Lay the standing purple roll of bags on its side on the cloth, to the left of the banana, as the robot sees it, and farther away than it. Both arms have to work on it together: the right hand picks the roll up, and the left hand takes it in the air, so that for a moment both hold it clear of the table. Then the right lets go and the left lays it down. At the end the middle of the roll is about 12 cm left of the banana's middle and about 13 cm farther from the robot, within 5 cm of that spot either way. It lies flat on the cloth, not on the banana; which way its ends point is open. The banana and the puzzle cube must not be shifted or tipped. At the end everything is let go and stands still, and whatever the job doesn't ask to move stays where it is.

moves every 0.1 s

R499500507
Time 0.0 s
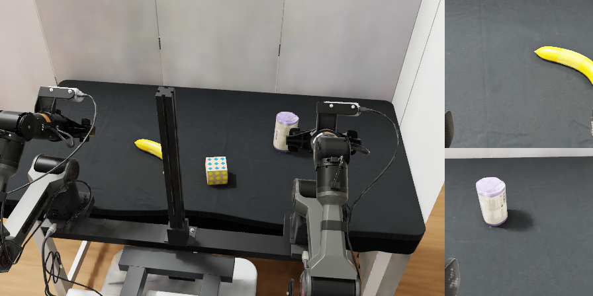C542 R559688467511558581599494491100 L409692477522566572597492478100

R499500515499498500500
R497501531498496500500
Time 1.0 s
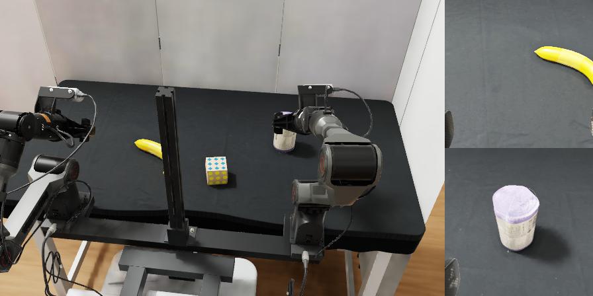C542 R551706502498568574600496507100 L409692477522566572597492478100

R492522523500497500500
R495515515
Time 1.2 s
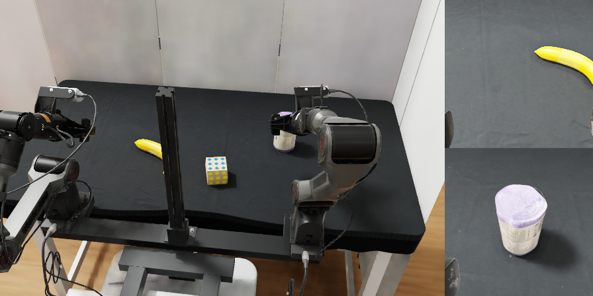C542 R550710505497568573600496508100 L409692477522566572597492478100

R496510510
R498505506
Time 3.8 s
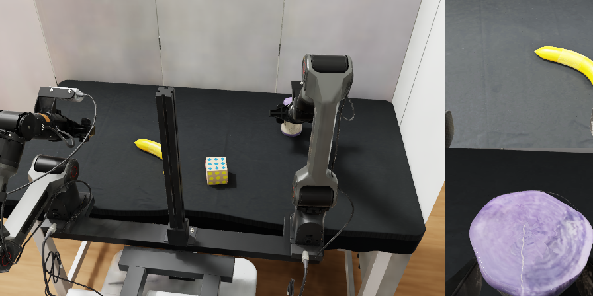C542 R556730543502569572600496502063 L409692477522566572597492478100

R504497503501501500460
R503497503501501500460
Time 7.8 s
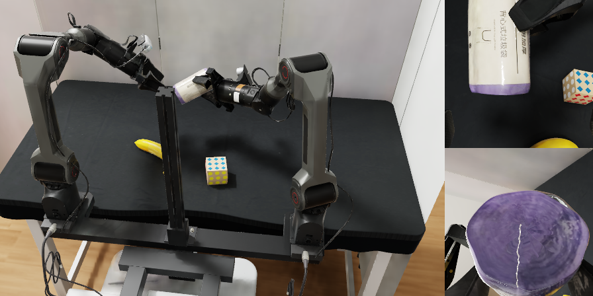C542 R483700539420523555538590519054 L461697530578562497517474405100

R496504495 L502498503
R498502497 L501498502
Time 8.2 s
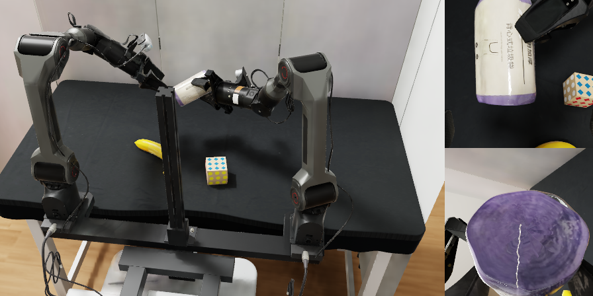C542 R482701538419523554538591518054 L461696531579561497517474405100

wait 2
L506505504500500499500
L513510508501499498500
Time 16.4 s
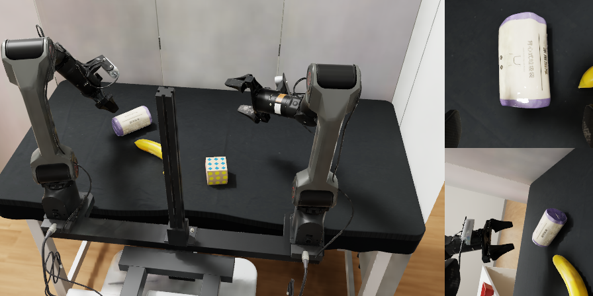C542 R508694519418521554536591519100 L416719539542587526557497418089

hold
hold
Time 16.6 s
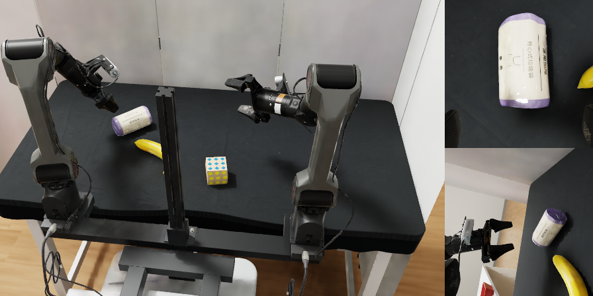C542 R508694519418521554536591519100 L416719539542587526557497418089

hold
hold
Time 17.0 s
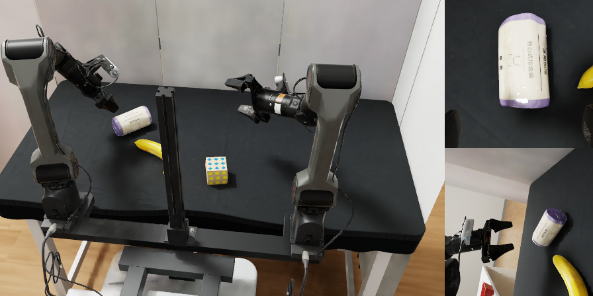C542 R508694519418521554536591519100 L416719539542587526557497418089

hold
hold
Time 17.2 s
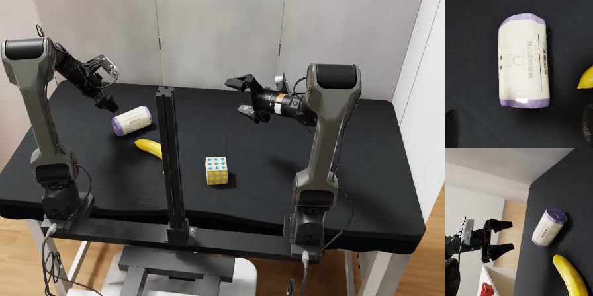C542 R508694519418521554536591519100 L416719539542587526557497418089

hold
hold
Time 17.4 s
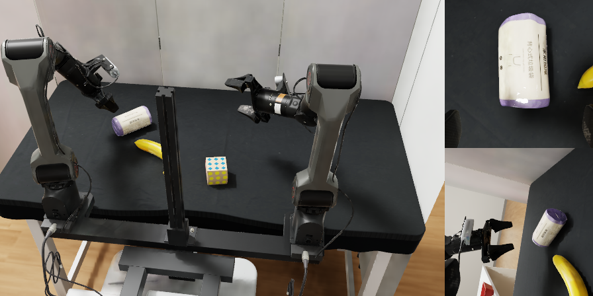C542 R508694519418521554536591519100 L416719539542587526557497418089

hold
hold
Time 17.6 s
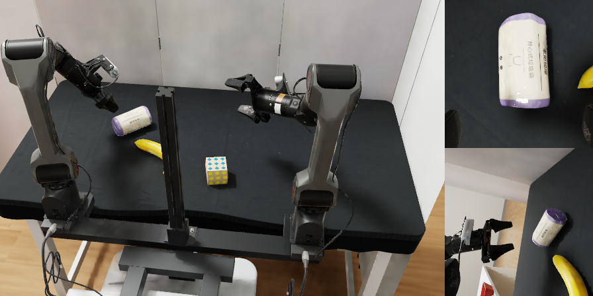C542 R508694519418521554536591519100 L416719539542587526557497418089

done
